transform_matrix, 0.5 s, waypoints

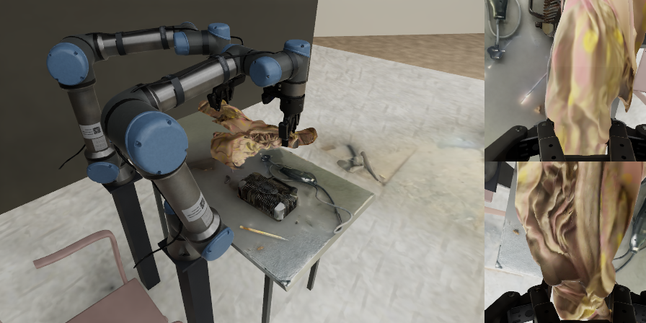R 362 -417 362, 0 0 -100, 95 30 0, 53. L 341 -98 365, 0 0 -100, -98 -18 0, 44. Camera -365 -943 904, 57 59 -58, 72 -70 0
right matrix: -0.301 0.954 -0.003 0.362 0.954 0.301 -0.001 -0.417 0.000 -0.003 -1.000 0.362; gripper: 0.053
left matrix: 0.183 -0.983 -0.002 0.341 -0.983 -0.183 0.003 -0.098 -0.003 0.001 -1.000 0.365; gripper: 0.044

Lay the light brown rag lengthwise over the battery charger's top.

right matrix: -0.301 0.954 -0.003 0.349 0.954 0.301 -0.002 -0.455 -0.001 -0.003 -1.000 0.211; gripper: 0.014
left matrix: 0.184 -0.983 -0.003 0.328 -0.983 -0.184 0.005 -0.131 -0.005 0.002 -1.000 0.214; gripper: 0.005
